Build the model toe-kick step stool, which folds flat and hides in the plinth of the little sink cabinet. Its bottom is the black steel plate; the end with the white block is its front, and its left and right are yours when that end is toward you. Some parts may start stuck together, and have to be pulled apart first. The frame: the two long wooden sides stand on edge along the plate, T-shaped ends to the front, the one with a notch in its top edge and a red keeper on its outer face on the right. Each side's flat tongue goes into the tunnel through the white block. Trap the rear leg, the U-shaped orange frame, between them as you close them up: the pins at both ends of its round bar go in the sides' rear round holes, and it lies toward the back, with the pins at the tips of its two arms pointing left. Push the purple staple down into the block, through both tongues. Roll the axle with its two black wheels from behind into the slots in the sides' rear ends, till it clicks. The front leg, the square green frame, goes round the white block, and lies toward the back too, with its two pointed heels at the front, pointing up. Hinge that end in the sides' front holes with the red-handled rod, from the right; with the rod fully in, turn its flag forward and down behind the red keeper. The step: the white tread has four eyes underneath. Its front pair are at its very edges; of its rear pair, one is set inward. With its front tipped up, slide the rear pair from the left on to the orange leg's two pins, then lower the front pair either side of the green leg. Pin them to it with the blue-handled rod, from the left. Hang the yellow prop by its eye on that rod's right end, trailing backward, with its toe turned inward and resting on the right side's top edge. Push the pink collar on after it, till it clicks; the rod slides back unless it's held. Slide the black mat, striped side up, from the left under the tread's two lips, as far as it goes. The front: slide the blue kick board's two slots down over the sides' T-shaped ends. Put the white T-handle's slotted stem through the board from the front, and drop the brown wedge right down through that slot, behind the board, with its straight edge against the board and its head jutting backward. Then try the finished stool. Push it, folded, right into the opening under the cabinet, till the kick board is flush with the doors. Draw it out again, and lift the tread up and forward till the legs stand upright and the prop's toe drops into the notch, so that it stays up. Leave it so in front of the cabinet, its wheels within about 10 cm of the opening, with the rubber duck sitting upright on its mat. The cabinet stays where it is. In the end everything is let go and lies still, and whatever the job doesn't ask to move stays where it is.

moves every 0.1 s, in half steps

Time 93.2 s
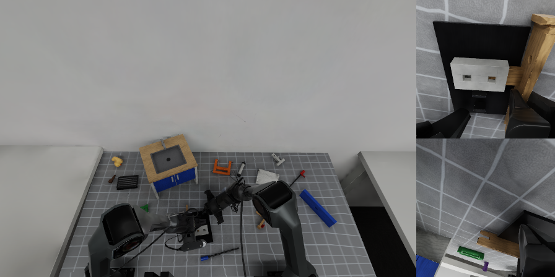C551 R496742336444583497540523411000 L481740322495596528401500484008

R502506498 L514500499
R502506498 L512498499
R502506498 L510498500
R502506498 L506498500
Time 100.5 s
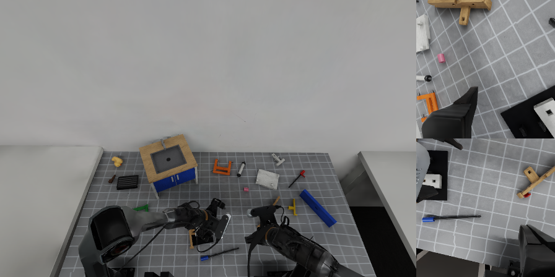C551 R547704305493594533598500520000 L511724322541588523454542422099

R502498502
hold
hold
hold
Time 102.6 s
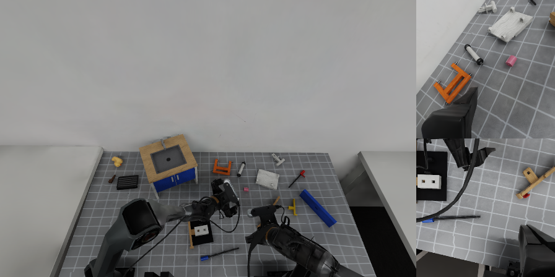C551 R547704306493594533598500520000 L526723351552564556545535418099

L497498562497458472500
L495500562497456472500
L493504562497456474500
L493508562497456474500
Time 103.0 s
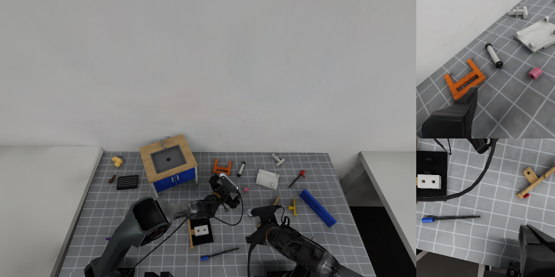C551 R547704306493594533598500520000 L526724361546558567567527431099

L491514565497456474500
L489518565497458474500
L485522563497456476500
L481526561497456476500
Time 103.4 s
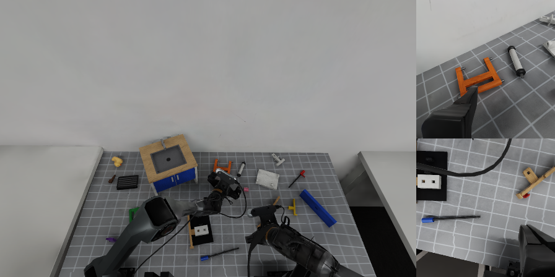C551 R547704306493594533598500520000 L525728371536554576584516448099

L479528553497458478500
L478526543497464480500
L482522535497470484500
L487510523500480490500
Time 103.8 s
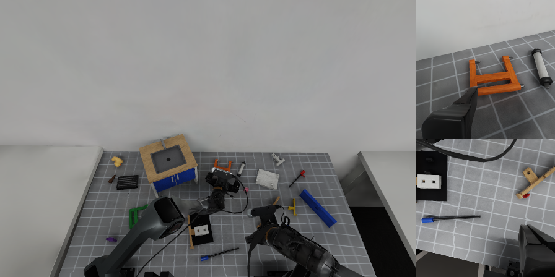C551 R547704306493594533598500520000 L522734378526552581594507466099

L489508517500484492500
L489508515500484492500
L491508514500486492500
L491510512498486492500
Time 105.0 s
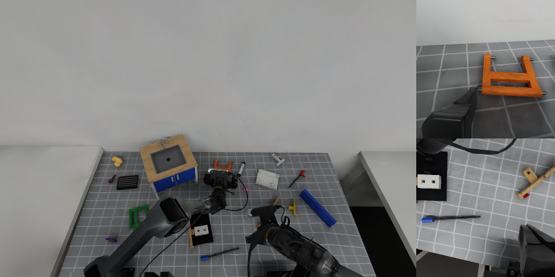C551 R547704306493594533598500520000 L519738383517551585598500480099

L500496500
hold
L502496500
L502496500
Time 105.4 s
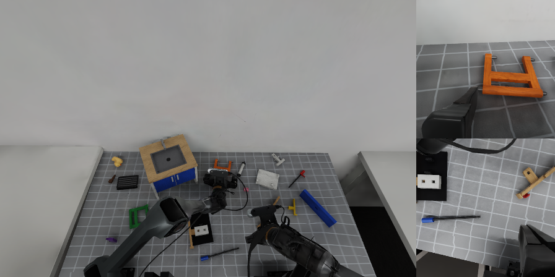C551 R547704306493594533598500520000 L519738383516551585598500481099

hold
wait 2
L501496524
L502494544500500502500
L500498542
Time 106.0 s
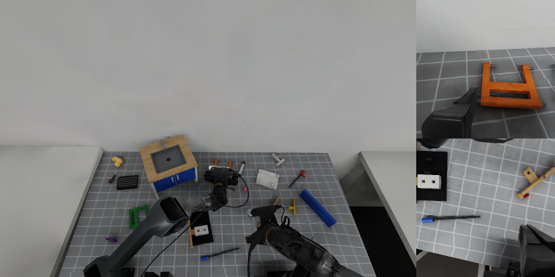C551 R547704306493594533598500520000 L519736387516549586598500482099

L500514536
L503526530494502502500
L507528524494504500500
L507526520494504500500
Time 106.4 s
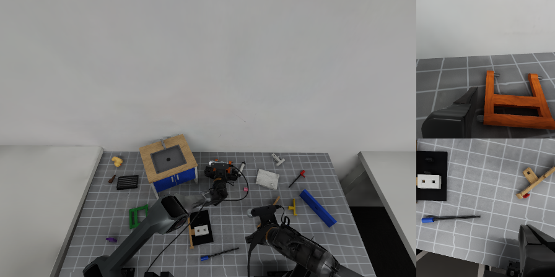C551 R547704306493594533598500520000 L519737393515550585598501482099

L505524516
L507522514
L507520514
L507520512
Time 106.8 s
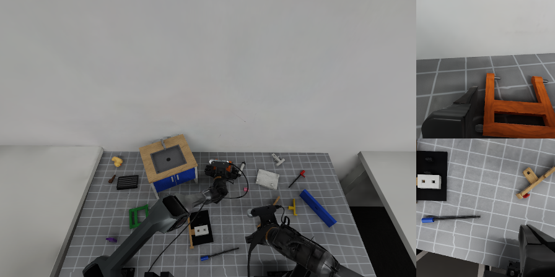C551 R547704306493594533598500520000 L520739396515550585598501482099

L505520514
L504518510
L504516506
L504512500
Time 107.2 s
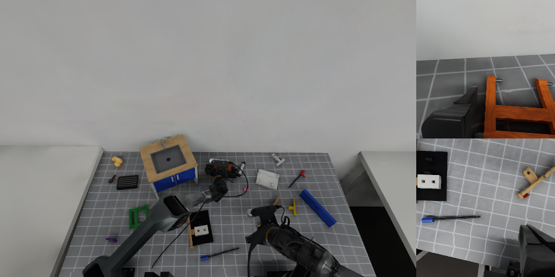C551 R547704306493594533598500520000 L520740397515550585598501482099

L504512498
L504510498
L504510498
L504510498
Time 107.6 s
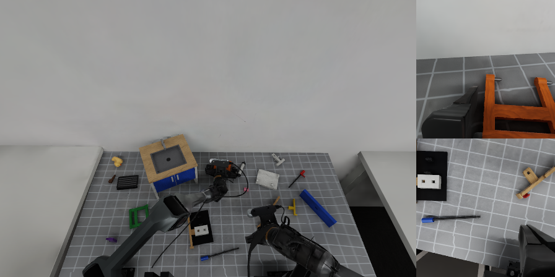C551 R547704306493594533598500520000 L520741397516551585598500482099

L502506498500502500460
L502502500500500500460
L500500500500500500460
L500500500500500500460
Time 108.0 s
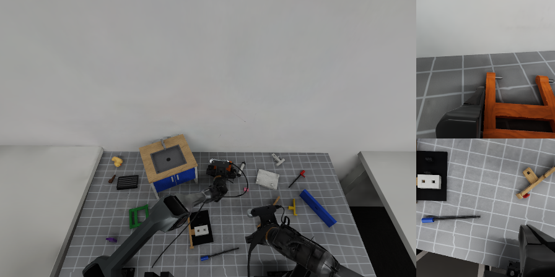C551 R547704306493594533598500520000 L520742397516551584598500481084

L500500500500500500460
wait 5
L500474500
L502448498
L507424488501498490490
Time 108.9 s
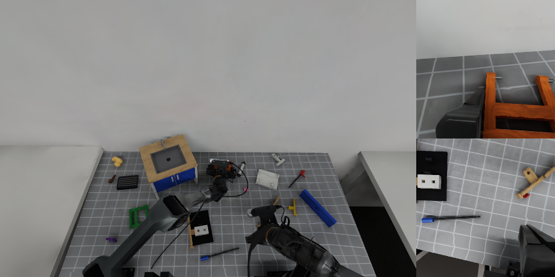C551 R547704306493594533598500520000 L520740397516552584598501481084

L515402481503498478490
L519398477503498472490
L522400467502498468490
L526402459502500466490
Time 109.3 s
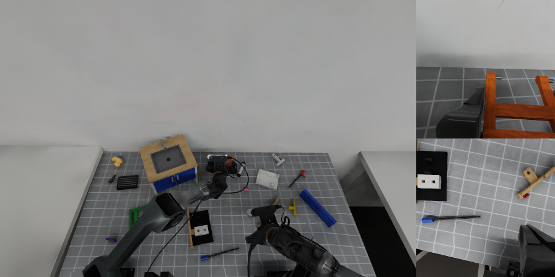C551 R547704306493594533598500520000 L521726394520550584598487484082

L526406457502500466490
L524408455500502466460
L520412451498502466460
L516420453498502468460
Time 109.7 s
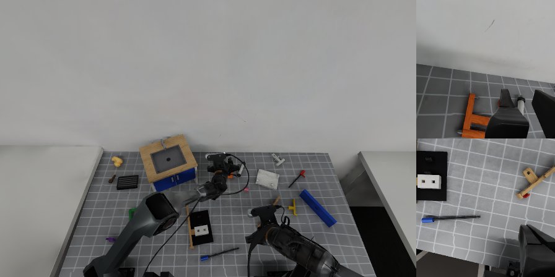C551 R547704306493594533598500520000 L524713388528546584594469486020

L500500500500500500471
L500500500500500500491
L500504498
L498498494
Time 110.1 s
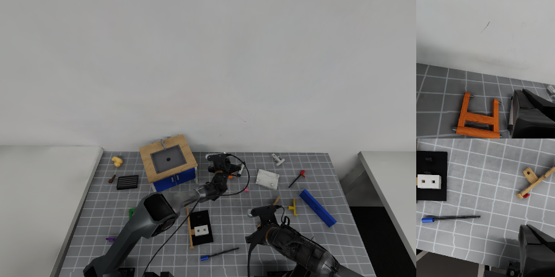C551 R547704306493594533598500520000 L525712387529546584594468485000

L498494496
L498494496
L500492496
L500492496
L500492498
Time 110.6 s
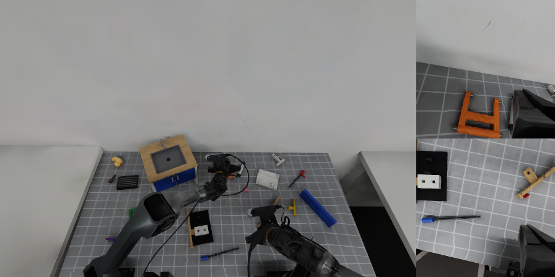C551 R547704306493594533598500520000 L524712387529546584593468485000

L498492500
L498494500
hold
hold
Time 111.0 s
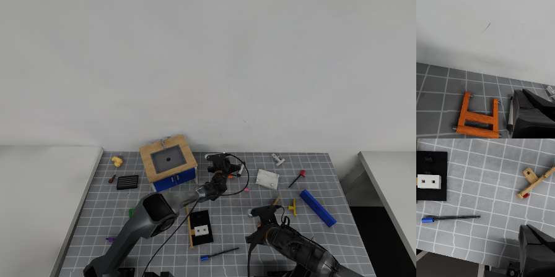C551 R547704306493594533598500520000 L524711387529545584593467485000

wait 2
L500530494500500510540
L497560486501500520540
L495572486501500526540
L495588480502502532540
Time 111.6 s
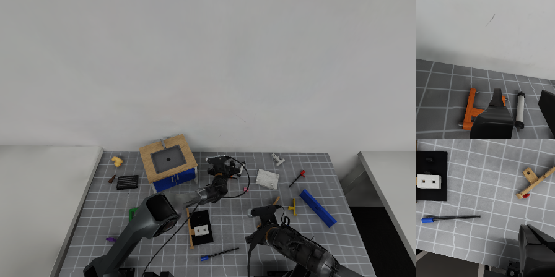C551 R547704306493594533598500520000 L524717385526547584595474486055

L493588476502502532540
L491580478501502530537
L493558484503502522520
L493548486503502520507
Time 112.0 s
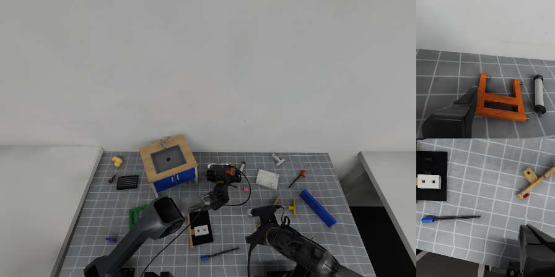C551 R547704306493594533598500520000 L522727382521550584598485485099

L493544488503502518500
L495542488503502520500
L495540488503502518500
L495534488503502516500
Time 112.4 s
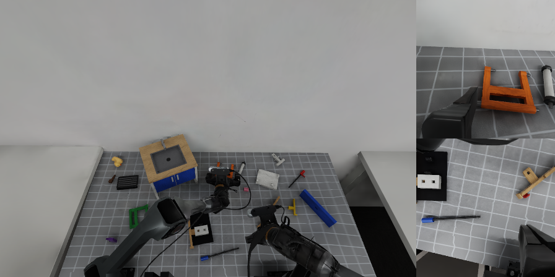C551 R547704306493594533598500520000 L521732381518551584598493484099

L496530490503500512500
L496530492503500512500
L496530492503502514500
L496530492503502514500
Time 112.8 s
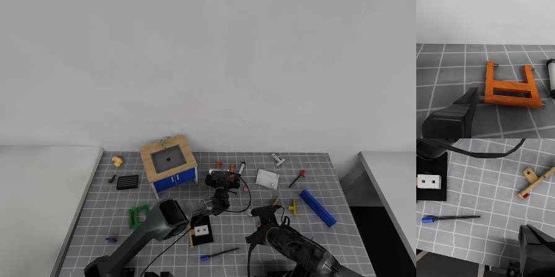C551 R547704306493594533598500520000 L521735380516551585599497484099

L498522492502502510500
L500516494502502508500
L500512496502502506500
L500512496500500506500
L500512496500500506500
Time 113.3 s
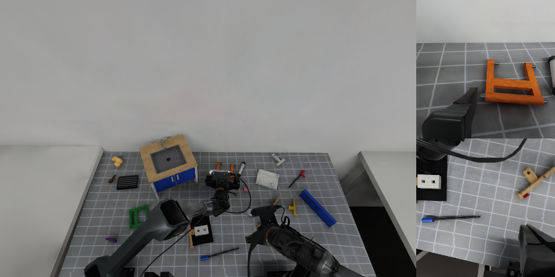C551 R547704306493594533598500520000 L521736380515551585599499483099

L500512496502502506500
L500510498
L500506500
hold
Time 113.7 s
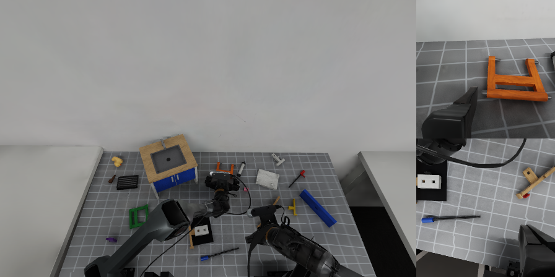C551 R547704306493594533598500520000 L520738379514551585599501483099

hold
hold
hold
hold
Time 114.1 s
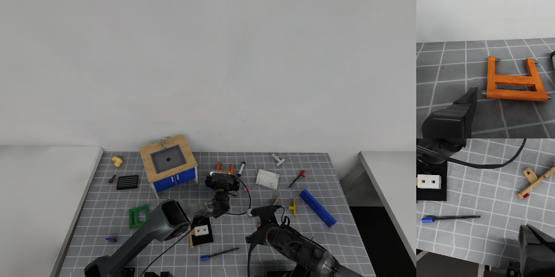C551 R547704306493594533598500520000 L520738379514551585598501483099

hold
L505498522498498498495
L510498540498498498495
L506500536
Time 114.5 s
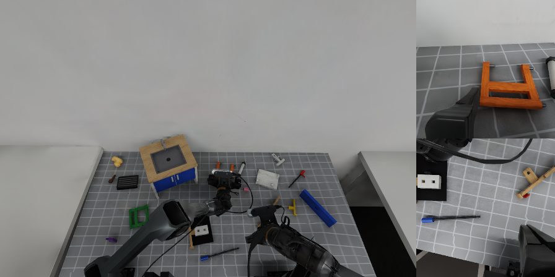C551 R547704306493594533598500520000 L523736382515549586598500482095

L500512534
L496520532
L497520526
L497516514
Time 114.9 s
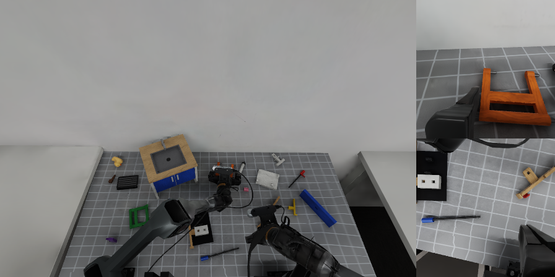C551 R547704306493594533598500520000 L523738387515549586599501483095

L496510506
L496506504
L496506502
L496506502
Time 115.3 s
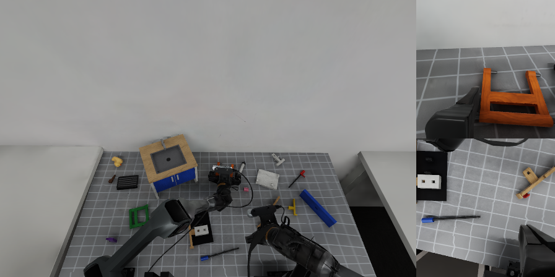C551 R547704306493594533598500520000 L523739387515550585599500483095

L496506502
L499506510
L501508516
L503510518
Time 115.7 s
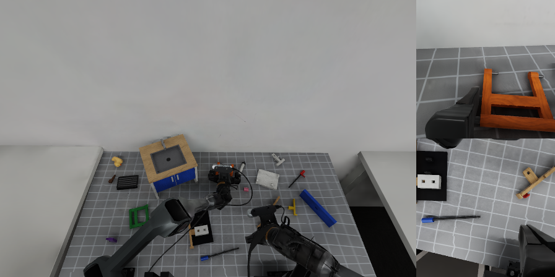C551 R547704306493594533598500520000 L523739389515551585599500483095

L500508510
L500508510
L502508510
L503510514
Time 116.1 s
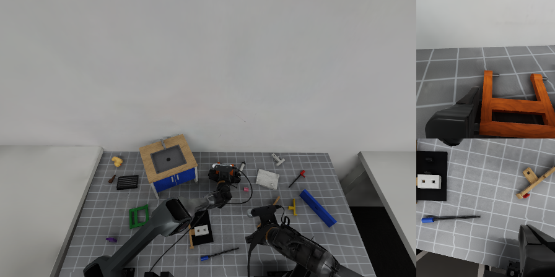C551 R547704306493594533598500520000 L523741391515551585599500483095

L503510514
L500506508
hold
hold
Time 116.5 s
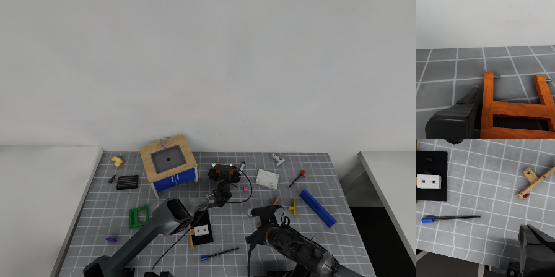C551 R547704306493594533598500520000 L523742392514551585599500483095

hold
L502500500500502500460
L502500500500502500460
L502500500500500500460
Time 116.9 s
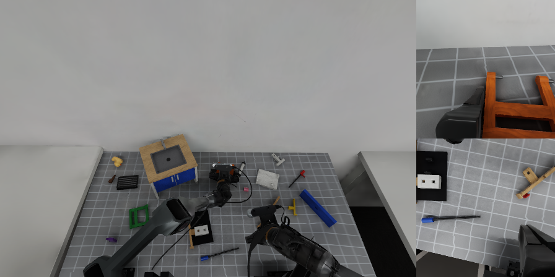C551 R547704306493594533598500520000 L523742392515551585599500483084

L502500500500500500460
L500500500500500500460
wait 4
L500474498
L500448498
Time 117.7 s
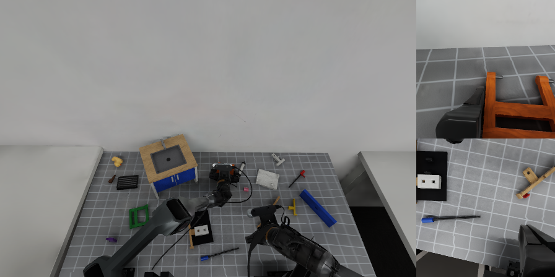C551 R547704306493594533598500520000 L523741392514552584599500483084

L505422488501500490490
L513402481503498478490
L517400479503498472490
L521400471502500468490
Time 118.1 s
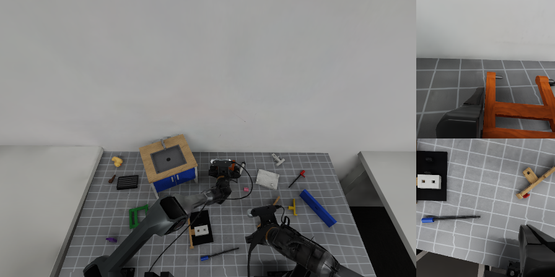C551 R547704306493594533598500520000 L523729390517551584598491486084

L524402463502500466490
L524410461502500468490
L520410457502500466490
L516408455500502464490
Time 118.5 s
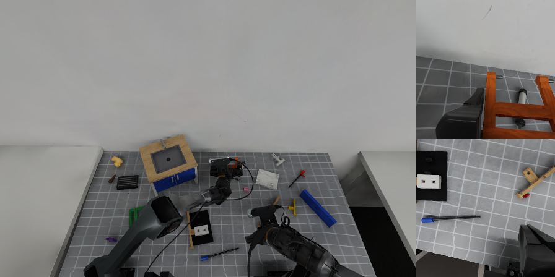C551 R547704306493594533598500520000 L526717384525548584595473487084

L512414457500502468490
L510414455498502466490
L507412450498502464490
L506422452498502468490
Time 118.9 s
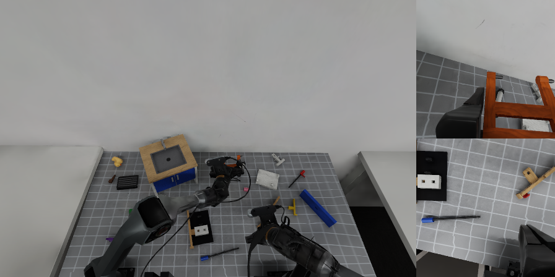C551 R547704306493594533598500520000 L527705378533544584589455489084

L503422448498502468490
L499420444496502466490
L498428450496502468490
L493428446494502466490
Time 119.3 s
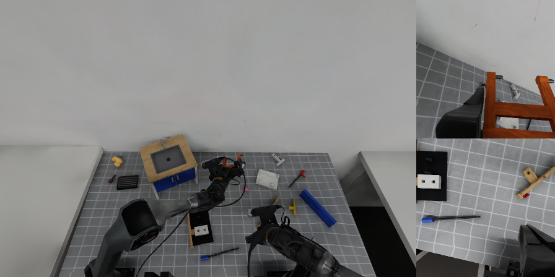C551 R547704306493594533598500520000 L526694370540541582580440491084

L489428440492502464490
L491438446495502470490
L489438442494504468490
L483438437492504466490
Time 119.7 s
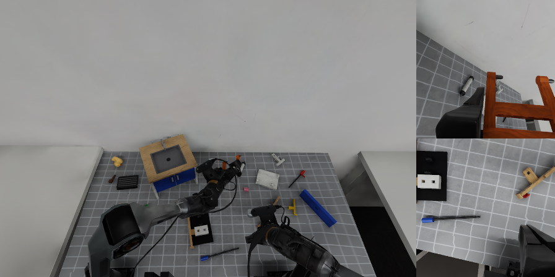C551 R547704306493594533598500520000 L523685362546538580568427495084

L483446445493504470490
L481446443490504468490
L477446435488504467490
L479454443491504472490
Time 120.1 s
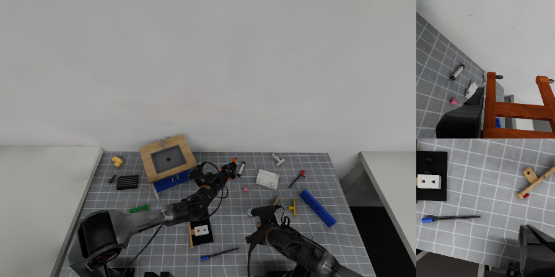C551 R547704306493594533598500520000 L519678353553535577554416501084

L475456441491504470490
L469458435488506469490
L473466443489504473490
L471468441487504471490
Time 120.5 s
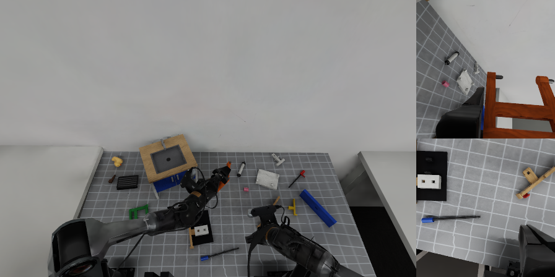C551 R547704306493594533598500520000 L514673344559532574540409508084

L465468436485506471490
L469474445489506475490
L467478442487506473490
L461480436483506471490
